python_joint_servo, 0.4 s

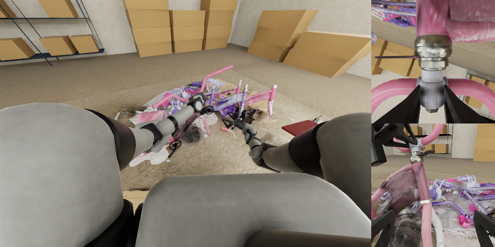R joints -17 9 27 -39 13 -34 -83, 612 -252 327, 65 75 10, 76 -65 -1, 89. L joints -34 0 -44 -71 -114 1 -56, 718 -27 411, 86 12 -50, -31 90 -32, 25. Torso joints 105. Base. Camera 66 58 841, 69 -2 -73, -3 -100 0
right.servo_j([-0.295, 0.151, 0.475, -0.676, 0.233, -0.585, -1.456])
right.gripper.move(0.089)
left.servo_j([-0.599, 0.002, -0.760, -1.240, -1.986, 0.016, -0.969])
left.gripper.move(0.025)
torso.move(0.105)
base.move(0.000, 0.000, 0.000)

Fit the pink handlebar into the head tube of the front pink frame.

left.servo_j([-0.593, -0.009, -0.762, -1.222, -1.994, 0.024, -0.960])
left.gripper.move(0.000)
